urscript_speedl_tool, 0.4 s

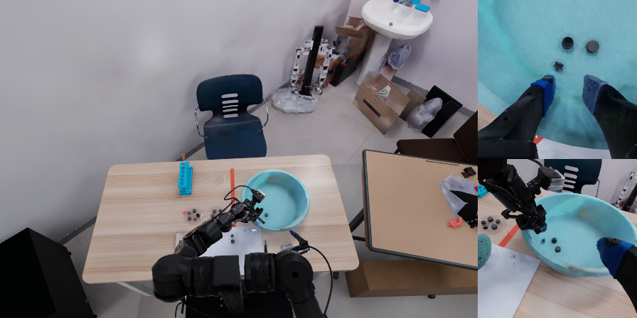R 129 1013 325, -32 18 93, 93 -12 34, 94. L 53 1156 493, 35 86 38, 73 1 -68, 24. Camera 1238, -2 83 56, 100 2 0

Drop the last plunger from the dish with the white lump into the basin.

speedl(in_tool([0.000, 0.000, 0.000, 0.00, 0.00, 0.00]), a=5) # right
rq_move(0) # right
speedl(in_tool([-0.076, -0.021, -0.158, 0.35, -0.18, -0.73]), a=5) # left
rq_move(194) # left
